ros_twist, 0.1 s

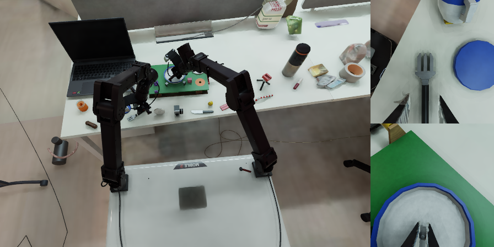R 531 28 67, 47 45 -76, 69 -72 0, 8. L 337 230 35, -18 38 -91, 87 49 3, 33. Camera -198 31 886, 46 -3 -89, -10 -100 -2

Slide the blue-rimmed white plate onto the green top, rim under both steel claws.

right_twist: {linear: {x: -0.002, y: -0.006, z: -0.032}, angular: {x: 0.00, y: 0.00, z: 0.00}}
right_gripper: {position: 0.000}
left_twist: {linear: {x: 0.000, y: 0.000, z: 0.000}, angular: {x: 0.00, y: 0.00, z: 0.00}}
left_gripper: {position: 0.033}
